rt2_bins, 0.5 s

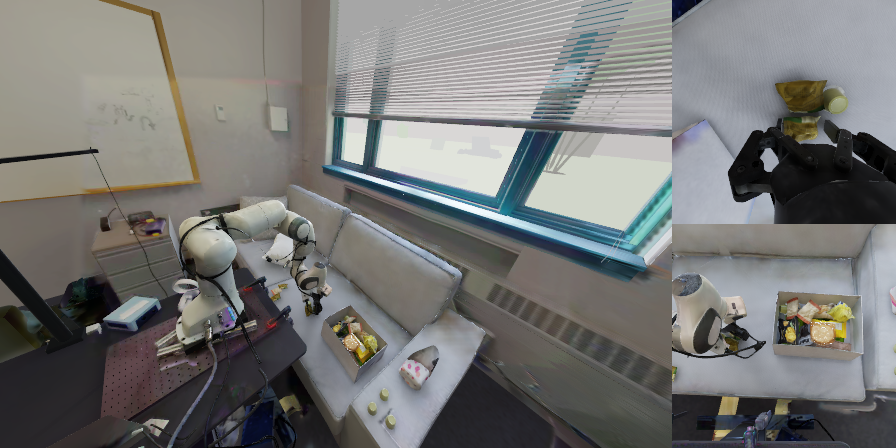R 477 21 10, -7 0 -100, 46 89 -4, 72. Camera -73 -677 1075, 62 64 -45, 74 -67 6

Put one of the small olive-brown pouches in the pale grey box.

0 128 128 128 128 127 128 167
